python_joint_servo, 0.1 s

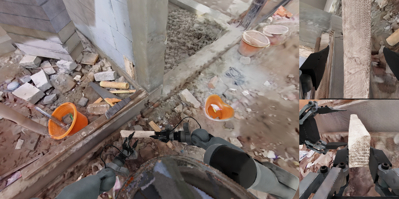R joints -106 60 42 112 42 -7 -35, 319 -205 336, 74 60 -32, 45 -78 -43, 22. L joints -14 -64 108 -94 -3 -2 -40, 386 -126 316, 34 -90 -26, -45 9 -89, 75. Camera 112 0 1235, 39 -36 -85, -67 -74 0
right.servo_j([-1.851, 1.040, 0.728, 1.954, 0.734, -0.120, -0.610])
right.gripper.move(0.022)
left.servo_j([-0.237, -1.112, 1.888, -1.641, -0.052, -0.029, -0.700])
left.gripper.move(0.075)

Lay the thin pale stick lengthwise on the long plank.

right.servo_j([-1.951, 1.028, 0.814, 1.978, 0.766, -0.103, -0.653])
right.gripper.move(0.000)
left.servo_j([-0.292, -0.991, 1.940, -1.728, -0.078, -0.046, -0.661])
